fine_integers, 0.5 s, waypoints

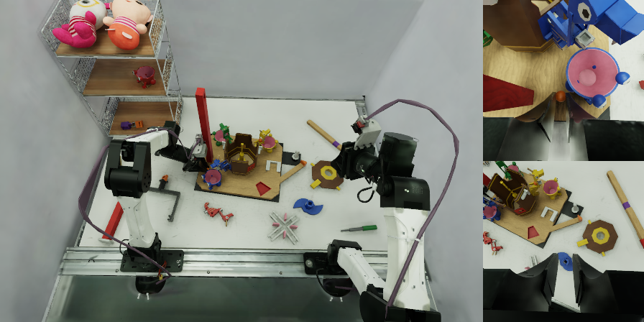R 233 -266 297, 76 31 -56, 32 -94 -9, 20. L 340 149 48, -9 -87 -48, -100 9 1, 15. Camera -160 31 953, 51 -2 -86, 1 -100 3
23266,-26569,29710,-25655,-3661,-13284,2006,33969,14917,4771,14895,-16188,8659,1483

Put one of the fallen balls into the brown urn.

23263,-26551,29714,-25650,-3664,-13282,2124,33978,14986,9107,14886,-16298,8754,0
